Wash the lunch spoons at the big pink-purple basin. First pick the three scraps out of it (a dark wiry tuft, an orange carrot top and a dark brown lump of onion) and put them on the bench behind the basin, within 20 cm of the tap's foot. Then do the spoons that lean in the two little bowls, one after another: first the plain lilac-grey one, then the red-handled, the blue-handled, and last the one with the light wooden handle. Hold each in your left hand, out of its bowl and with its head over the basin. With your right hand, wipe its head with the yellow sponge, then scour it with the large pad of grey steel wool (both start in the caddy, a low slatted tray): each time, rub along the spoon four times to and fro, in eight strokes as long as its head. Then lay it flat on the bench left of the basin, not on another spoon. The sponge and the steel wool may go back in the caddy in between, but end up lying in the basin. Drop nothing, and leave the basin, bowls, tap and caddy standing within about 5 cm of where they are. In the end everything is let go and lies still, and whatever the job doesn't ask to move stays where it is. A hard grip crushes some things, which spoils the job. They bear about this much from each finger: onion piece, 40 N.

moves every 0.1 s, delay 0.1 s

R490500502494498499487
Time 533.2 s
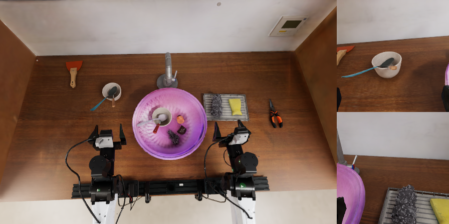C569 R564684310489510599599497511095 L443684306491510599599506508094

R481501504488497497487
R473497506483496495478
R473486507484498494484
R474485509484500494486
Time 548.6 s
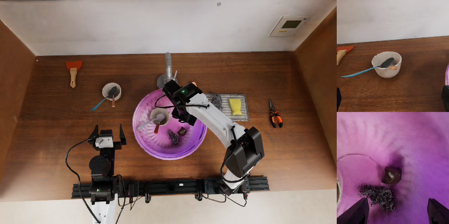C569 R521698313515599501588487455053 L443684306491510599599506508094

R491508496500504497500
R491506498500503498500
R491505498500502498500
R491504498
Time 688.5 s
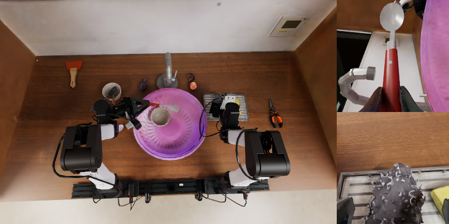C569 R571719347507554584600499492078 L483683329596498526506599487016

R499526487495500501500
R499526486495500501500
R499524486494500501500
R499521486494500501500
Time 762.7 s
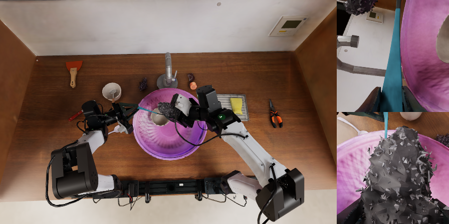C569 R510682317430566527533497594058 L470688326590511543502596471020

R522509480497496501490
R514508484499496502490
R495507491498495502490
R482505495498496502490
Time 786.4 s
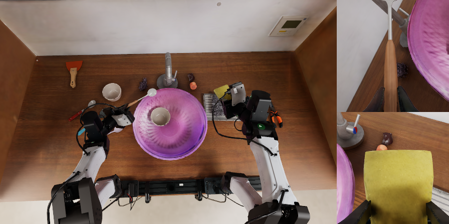C569 R560679333474563573592492540044 L460688329556527579545570444012

R467461498509494505490 L510498493507512503490
R468464498509495506490 L510498493508512503490
R464468496508495506490 L511496494509513504490
R455470494507493507490 L511498493510514504490
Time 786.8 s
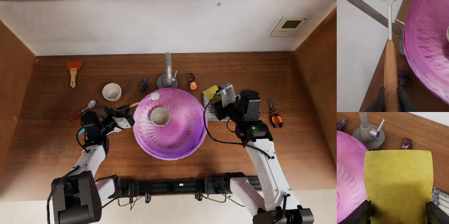C569 R549677330467563570588492548044 L462689328563523574536576446012

R467470497507496507490 L510497494508511503490
R468470497507497507490 L509496494508512503490
R464470497507496507490 L510496493509513503490
R456470495507494508490 L510495494511514504490
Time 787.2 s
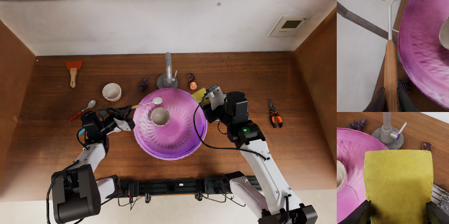C569 R537677327461564567583493555044 L464690327570520569528581448012

R467469499507496509490 L508493495510511503490
R466470500507497509490 L508492496510512503490
R461472500506496509490 L508492497511513504490
R453473497505494509490 L509491497512514505490
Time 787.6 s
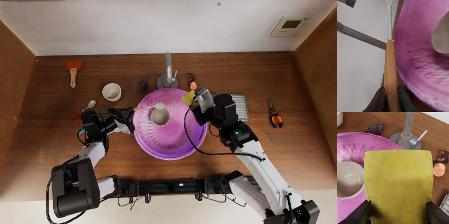C569 R526676324455562565579494561044 L466691325576518562520585451012

R465473500505496508490 L507488499512511504490
R465472500505497509490 L507487500512512504490
R461471499505496509490 L507489499512513504490
R453471496504494510490 L508489499514514504490
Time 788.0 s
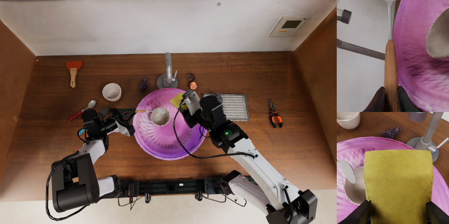C569 R515676322451562561575494566044 L468691324582516555511590457012

R464472499504496510490 L506489499512511503490
R463473499504496510490 L506489499511511503490
R459473497503495510490 L506489500511511503490
R451473495503493510490 L506489500512512504490
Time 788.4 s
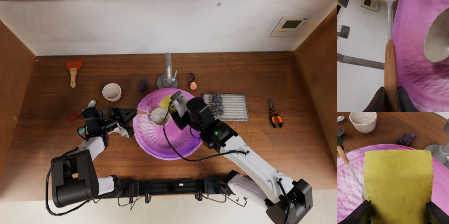C569 R504676319446562557570495571044 L469691323586515548504593464012

R462473497503495510490 L505489500510510503490
R473480500498497505490 L504488501510507502490
R480486501493497499490 L503488502508505501490
R483494502492497497490 L503490502505504500490
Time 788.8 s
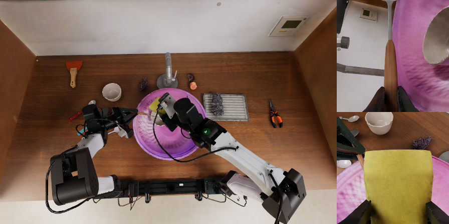C569 R497678317446568551566496575044 L470692322589515544499595469012

R485498502494497499490 L502490502504503499490
R487493502497497502490 L502490503503503499490
R487491502500497505490 L502491502502502499490
R487489503502498508490 L502494501
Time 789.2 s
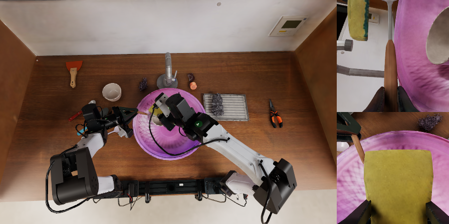C569 R497684317452576544565497576044 L470690323589513543499596473012

R487491502503498508490 L501498500
R489496500501498507490
R492501498500498505490
R491501499500498505490
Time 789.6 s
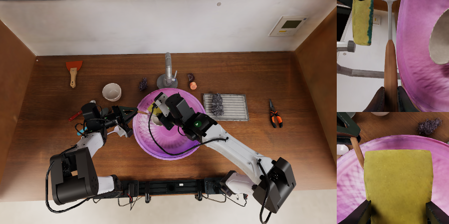C569 R496684318451574546565497576044 L470689323590513542499596473012

R491501499500498506490
R491501498500498506490
R492500498500498505490
R493498497499498505490
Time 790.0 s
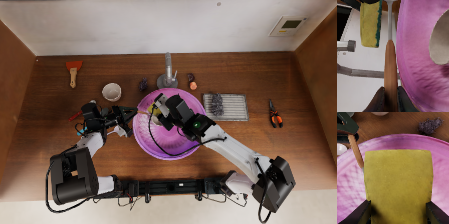C569 R495686319450573547565496576043 L470689323590513542499596472012

R493498497499498504490
R493498497499498504490
R493498497499498504490
R493498497499498504490
R493498497499498504490
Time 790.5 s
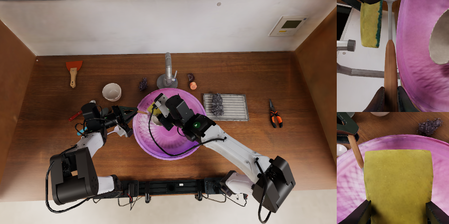C569 R495686319449572547565497576043 L470689323590513542499596472012

R494498497499498504490
R496498497499499503490
R497498498
R498498499
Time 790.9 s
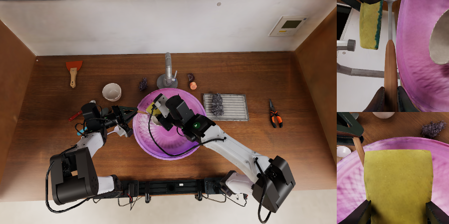C569 R494686318447572546564498577043 L470689323590513543500596472012

R498498499
R499498499
hold
hold
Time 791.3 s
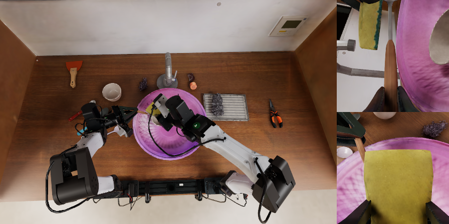C569 R493686318447571545564499577043 L470689323590513543500596472012

hold
R506502496
R512505492
R521504487
R528503483
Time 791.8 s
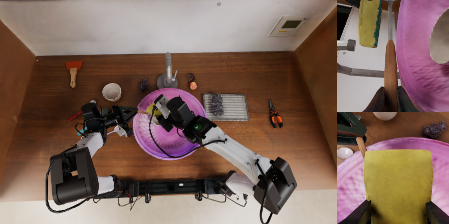C569 R496686315445570546564500577043 L470689323590513542499596473012

R529502483
R530502485
R525503489499500497490
R519504493499500496490
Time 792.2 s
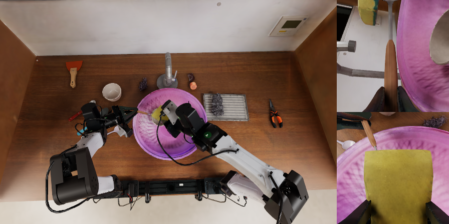C569 R502685310444569545564501577043 L470689323590513542499596473012

R506505502500499496490
R497506508500500497490
R487506515500500497490
R479506520500500497490
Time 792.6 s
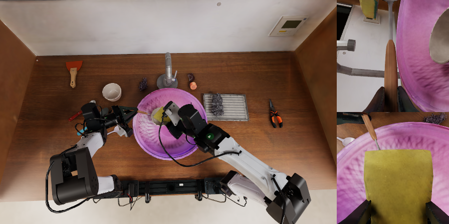C569 R501686311444570545564501577043 L470690324589514544499596472012

R476503522 L502498497
R476501520 L503497495500503498490
R482499516 L503497495500503498490
R488498512 L503497495500503498490
